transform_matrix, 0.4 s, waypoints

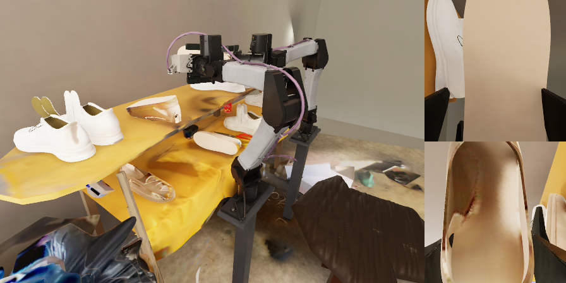R 300 96 457, 98 21 -3, -5 8 -100, 69. L 334 119 452, 84 -53 -6, 2 -8 100, 87. Camera -270 870 615, 53 -71 -47, -80 -60 0
right matrix: 0.203 -0.045 0.978 0.300 -0.975 0.079 0.206 0.096 -0.086 -0.996 -0.028 0.457; gripper: 0.069
left matrix: 0.538 0.025 0.843 0.334 0.842 -0.076 -0.535 0.119 0.051 0.997 -0.062 0.452; gripper: 0.087

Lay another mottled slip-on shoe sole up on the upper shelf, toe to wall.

right matrix: 0.210 -0.043 0.977 0.299 -0.974 0.080 0.213 0.095 -0.087 -0.996 -0.025 0.458; gripper: 0.028
left matrix: 0.527 0.012 0.850 0.337 0.848 -0.080 -0.524 0.117 0.062 0.997 -0.053 0.456; gripper: 0.047
